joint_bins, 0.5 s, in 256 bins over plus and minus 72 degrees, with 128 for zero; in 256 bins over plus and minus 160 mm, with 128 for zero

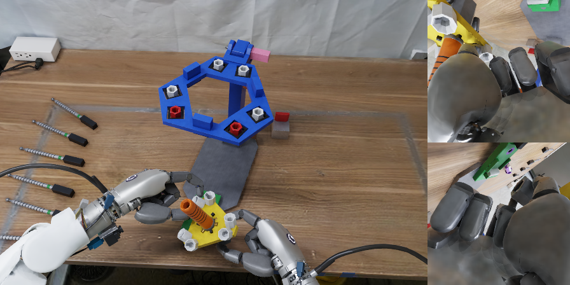R joints -94 -36 -19 -122 -26 11 -16, 335 2 112, 21 87 -44, -98 17 -12, 35, tips -32 -144 235, -30 -192 238, -7 -141 131, 15 -145 126, 32 -144 124. L joints 80 37 3 -115 12 -25 -19, 379 57 170, -2 -83 -56, 98 -12 13, 19, tips -46 147 235, -46 174 236, -18 134 146, 1 139 144, 16 150 121. Camera 2 10 853, 61 3 -79, 5 -100 1

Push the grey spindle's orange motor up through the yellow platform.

128 128 128 128 128 128 128 0 128 128 128 128 128 128 128 128 128 128 128 128 128 128 128 128 128 129 129 129 128 128 0 128 128 128 128 128 128 128 128 128 128 128 128 128 128 128
